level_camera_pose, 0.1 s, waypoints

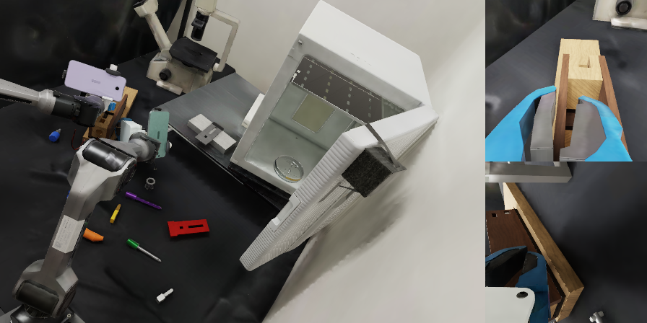R -127 811 872, -31 58 76, 21 81 -54, 0. L -197 775 939, -2 49 87, 100 -1 2, 20. Camera 867, 26 66 71, 93 -37 0
R468703468469558576521581446000 L451694485498549587600499502020

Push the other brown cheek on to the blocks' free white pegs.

R469703468468558575521582446000 L449692485497549587600502502020
